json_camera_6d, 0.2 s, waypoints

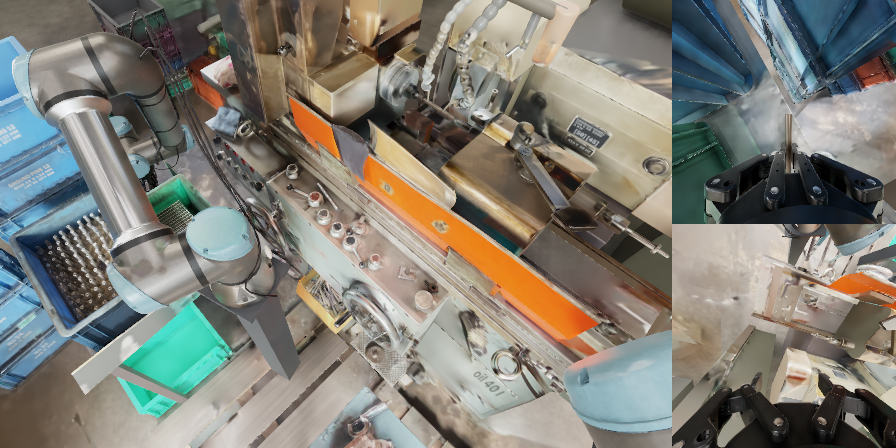R 784 18 504, 24 12 96, -87 -42 26, 88. L -642 -122 1407, 0 53 85, -25 -82 51, 11. Camera 1160, 0 -53 -85
{"right": {"position": [0.784, 0.018, 0.504], "rotation": [-0.434, 0.901, -0.004, -0.869, -0.417, 0.264], "gripper": 0.088}, "left": {"position": [-0.642, -0.122, 1.407], "rotation": [-0.969, 0.209, -0.128, -0.246, -0.824, 0.511], "gripper": 0.011}}

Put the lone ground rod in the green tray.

{"right": {"position": [0.784, 0.018, 0.504], "rotation": [-0.434, 0.901, -0.004, -0.869, -0.417, 0.264], "gripper": 0.088}, "left": {"position": [-0.638, -0.147, 1.340], "rotation": [-0.909, 0.355, -0.219, -0.418, -0.772, 0.479], "gripper": 0.000}}
